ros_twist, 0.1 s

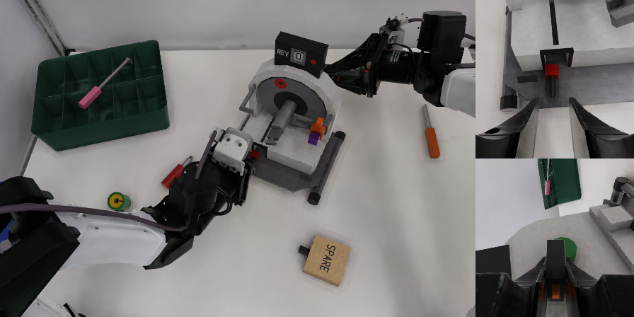R 490 -123 180, 40 88 -26, -10 -24 -97, 16. L 336 40 81, 84 -45 -31, -47 -88 0, 29. Camera -3 6 703, 50 7 -86, 4 -100 -5

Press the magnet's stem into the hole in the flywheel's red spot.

right_twist: {linear: {x: 0.000, y: 0.000, z: 0.000}, angular: {x: 0.00, y: 0.00, z: 0.00}}
right_gripper: {position: 0.004}
left_twist: {linear: {x: 0.014, y: -0.007, z: -0.009}, angular: {x: 0.00, y: 0.00, z: 0.00}}
left_gripper: {position: 0.028}
